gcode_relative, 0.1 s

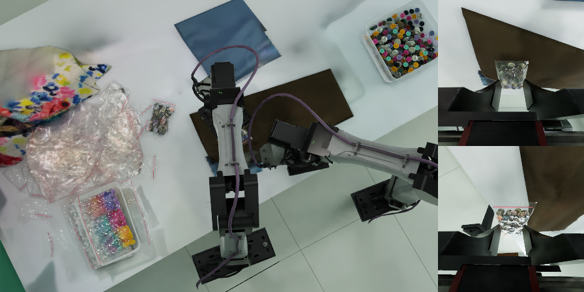R 179 -61 62, 0 0 -100, 99 -16 0, 51. L 307 115 48, 0 -1 -100, 23 -97 1, 49. Camera 126 217 1365, 12 -4 -99, -36 -93 0

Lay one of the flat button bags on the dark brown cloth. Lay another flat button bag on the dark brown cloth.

T1 G91 G1 X0.0 Y0.0 Z0.0 A0.0 B0.0 C0.0 S9.5
T2 G91 G1 X0.7 Y-11.5 Z-0.2 A0.0 B0.1 C-2.2 S8.3
